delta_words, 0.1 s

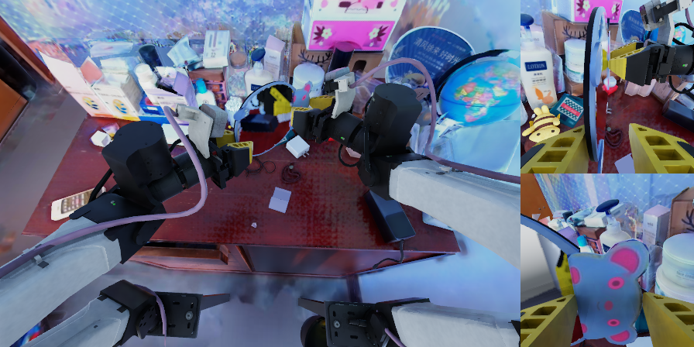R 92 364 358, -64 20 74, 77 18 62, 55. L -41 349 253, 74 23 63, 67 -23 -71, 31. Camera 556, -2 88 47, 100 2 0

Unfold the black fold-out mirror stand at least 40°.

R left 14 near 9 ccw 4 tipleft 1 close 41 L right 8 up 15 near 1 tipaway 1 cw 2 tipright 1 open 25
